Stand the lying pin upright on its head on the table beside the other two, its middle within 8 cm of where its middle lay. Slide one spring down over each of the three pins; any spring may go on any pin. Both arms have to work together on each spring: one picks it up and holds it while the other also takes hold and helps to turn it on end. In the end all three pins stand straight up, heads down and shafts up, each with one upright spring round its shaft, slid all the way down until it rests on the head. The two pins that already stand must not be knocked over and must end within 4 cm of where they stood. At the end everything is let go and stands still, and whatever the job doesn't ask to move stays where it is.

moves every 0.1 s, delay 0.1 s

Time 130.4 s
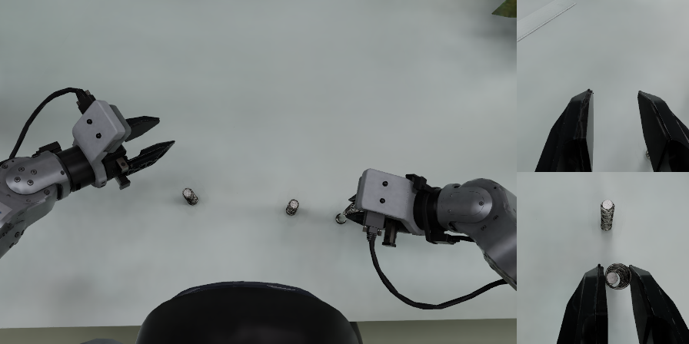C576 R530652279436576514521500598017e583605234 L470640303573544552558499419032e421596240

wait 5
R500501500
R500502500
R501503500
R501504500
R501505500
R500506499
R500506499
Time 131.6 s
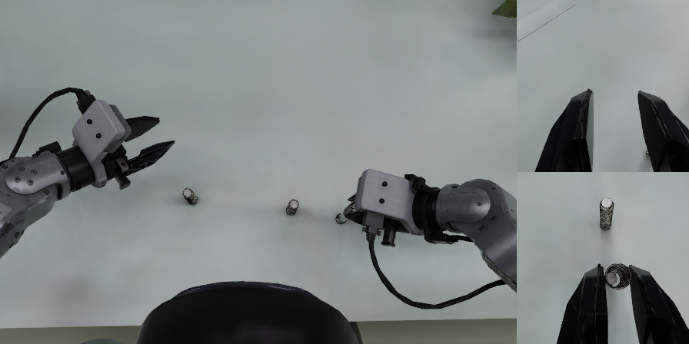C576 R530653279436576514521500598017e583606234 L470640303573544552558499419032e421596240

R500506499
R501506500
R501505500
R501505500
R500505500
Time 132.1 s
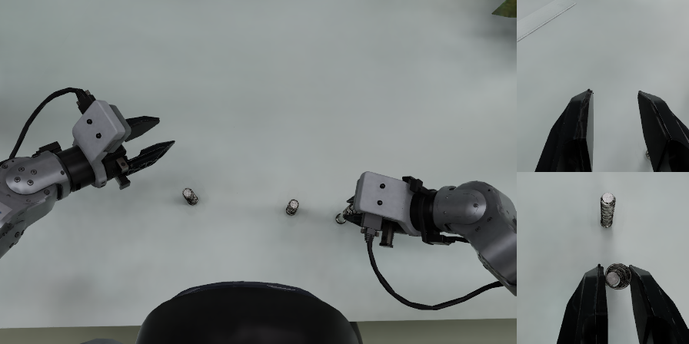C576 R530655279436576514521500598017e582607234 L470640303573544552558499419032e421596240

R500506500
R500506500
R500505500
R500505500
R500505500
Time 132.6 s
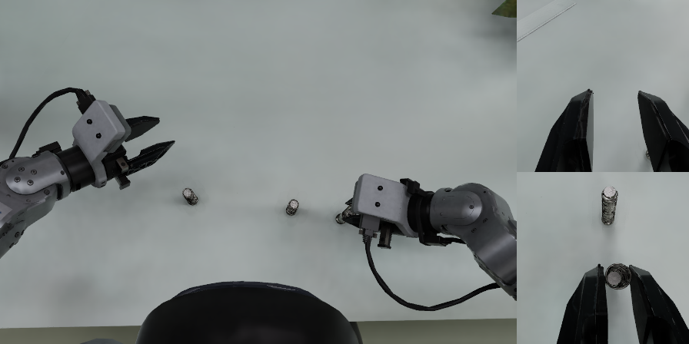C576 R530658279436576513521501598017e582609234 L470640303573544552558499419032e421596240

R500505500
R500505500
R500505500
R500506500
R500505500
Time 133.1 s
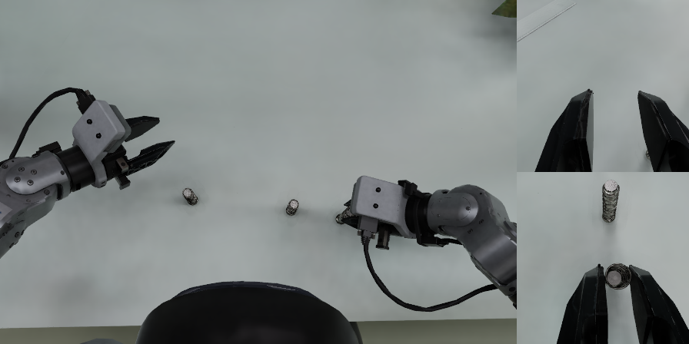C576 R530660278436576513521501598017e582610234 L470640303573544552558499419032e421596240

R500505500
R500505500
R500506500
R500505500
R500505500
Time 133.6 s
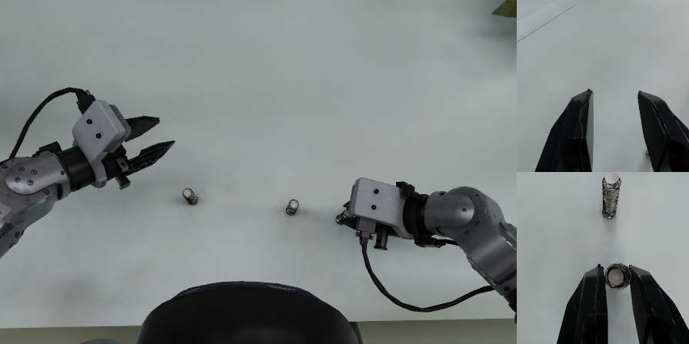C576 R530662278436576513521501598017e581611234 L470640303573544552558499419032e421596240

R500505500
R500505500
R500505500
R500505500
R500505500
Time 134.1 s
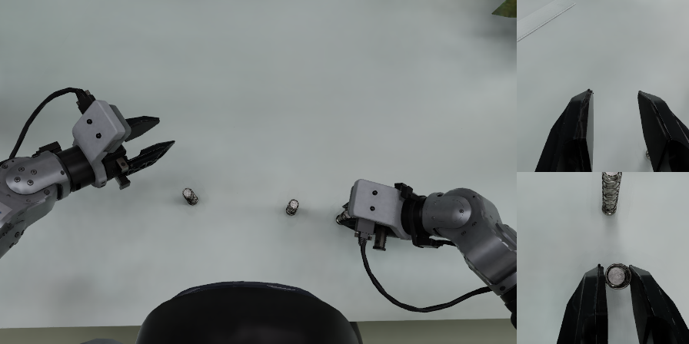C576 R530664278436576513521501598017e581613234 L470640303573544552558499419032e421596240

R500505500
R500505500
R500505500
R499505500
R499504500
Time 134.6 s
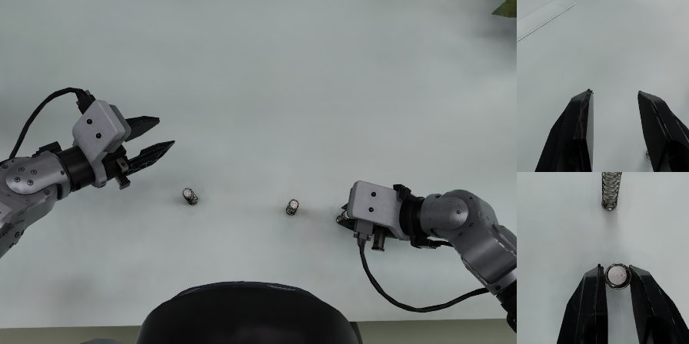C576 R530666278436576513521501598017e580614234 L470640303573544552558499419032e421596240

R499504500
R500505500
R500505500
R500500500500500500490
R500500500
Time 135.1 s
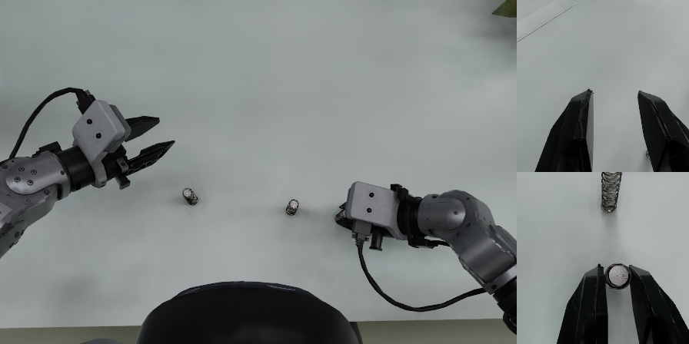C576 R530667279435575513520500598017e580615234 L470640303573544552558499419032e421596240

hold
hold
hold
R500501499500500500516
R500501499500500500516
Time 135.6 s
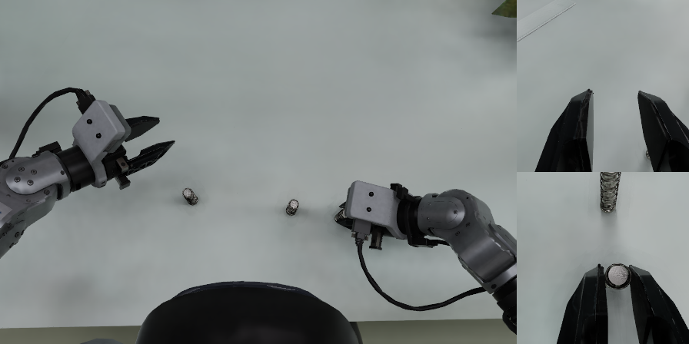C576 R530667279436575513520500598019e580615234 L470640303573544552558499419032e421596240

R500500499500500500512
R500499500
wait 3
R505490499
R510480498
R514470497
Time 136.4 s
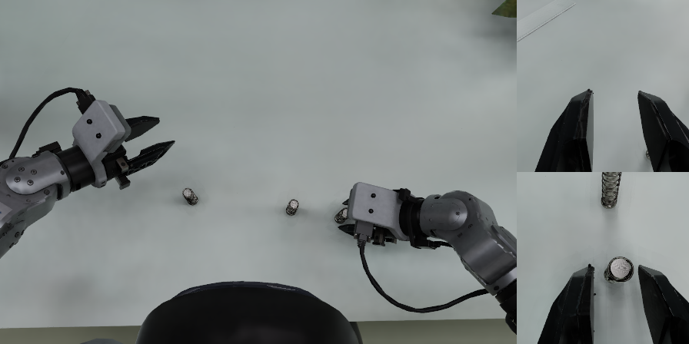C576 R532665278437577514521499598031e581612233 L470640303573544552558499419032e421596240

R513466497
R511473499
R507483501
R504490501
R506493501
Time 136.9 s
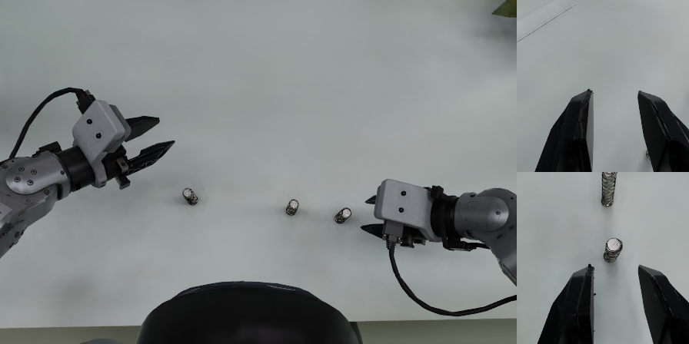C576 R537656277436576514520499598031e583604231 L470640303573544552558499419032e421596240

R506495500
R506495501
R505495501
R506495501
R506496500
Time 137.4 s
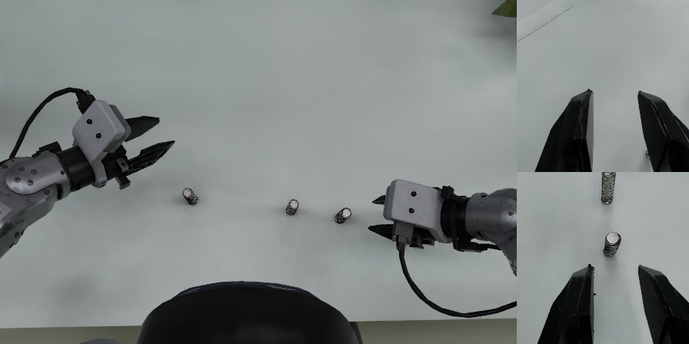C576 R539655277436576514520499598031e584602230 L470640303573544552558499419032e421596240

R506496500
R505496501
R506495501
R506495501
R506495501
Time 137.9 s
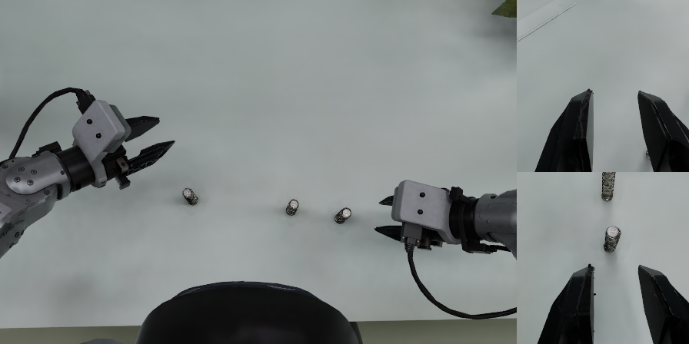C576 R541654276436576514520499598031e584600229 L470640303573544552558499419032e421596240

R505496501
R504497501
R503498501
R502498502
R502499502e500504498
